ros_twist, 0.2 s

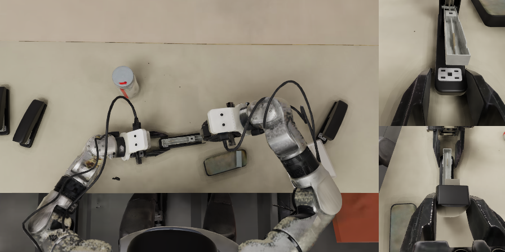R 265 -65 106, -16 69 -71, 98 22 -1, 26. L 245 36 8, 16 -89 -42, -98 -19 1, 29. Camera 153 -2 855, 16 -3 -99, 3 -100 3

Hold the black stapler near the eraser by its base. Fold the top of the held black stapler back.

right_twist: {linear: {x: 0.017, y: -0.095, z: -0.033}, angular: {x: 0.02, y: 0.00, z: 0.01}}
right_gripper: {position: 0.021}
left_twist: {linear: {x: 0.000, y: 0.000, z: 0.000}, angular: {x: 0.01, y: 0.00, z: -0.01}}
left_gripper: {position: 0.000}
